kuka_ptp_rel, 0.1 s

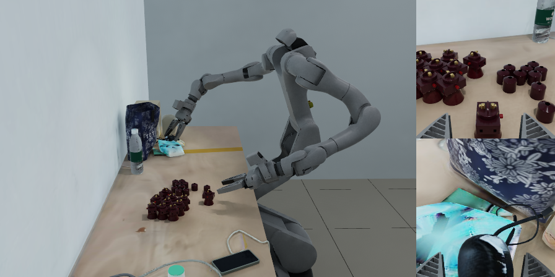R joints -82 -69 2 -91 39 -31 42, 520 -421 61, 52 37 -77, 57 -82 -1, 81. L joints 132 8 -27 -129 -14 3 -35, 324 288 90, 84 -33 -43, -37 -93 0, 71. Camera 552 1782 853, -10 -93 -34, -99 11 0

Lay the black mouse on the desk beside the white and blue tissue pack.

R: PTP_REL {A1 -0.07, A2 -0.12, A3 0.05, A4 0.00, A5 -0.03, A6 0.12, A7 0.14}
R: GRIP(40.7)
L: GRIP(70.3)
